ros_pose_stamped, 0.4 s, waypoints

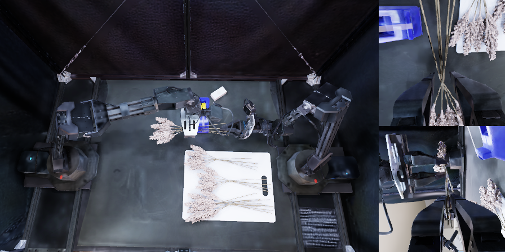R 136 -138 117, -4 100 2, -8 2 -100, 4. L 131 -8 127, -11 -6 -99, -99 -3 11, 20. Camera -168 -18 971, 34 1 -94, 2 -100 0
right_pose: {position: {x: 0.1358, y: -0.1376, z: 0.1171}, orientation: {x: -0.700, y: 0.014, z: 0.040, w: 0.713}}
right_gripper: {position: 0.0041}
left_pose: {position: {x: 0.1313, y: -0.0076, z: 0.1270}, orientation: {x: 0.717, y: -0.694, z: -0.021, w: 0.059}}
left_gripper: {position: 0.0196}

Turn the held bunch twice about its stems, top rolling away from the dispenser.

right_pose: {position: {x: 0.1366, y: -0.1371, z: 0.1179}, orientation: {x: -0.696, y: -0.055, z: -0.029, w: 0.716}}
right_gripper: {position: 0.0000}
left_pose: {position: {x: 0.1332, y: -0.0071, z: 0.1270}, orientation: {x: 0.720, y: -0.690, z: -0.020, w: 0.071}}
left_gripper: {position: 0.0554}
